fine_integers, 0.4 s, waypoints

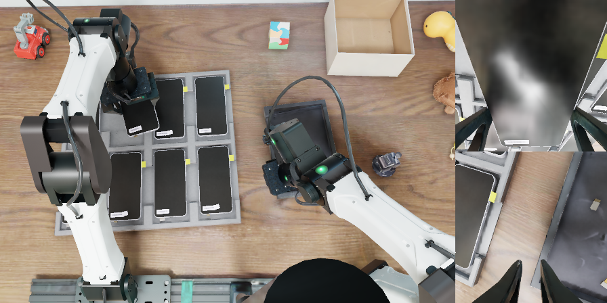R 254 -78 81, 32 26 -91, 37 -92 -13, 19. L 409 237 91, -7 -5 -100, 28 -96 3, 76. Camera 18 15 885, 33 1 -94, 0 -100 -2
25389,-7770,8109,-28394,-5142,-5438,1948,40870,23743,9150,30671,4369,-1138,7593

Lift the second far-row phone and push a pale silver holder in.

25661,-12225,7543,-29925,-1604,-3438,2000,41859,28187,4584,31189,977,-1907,6038
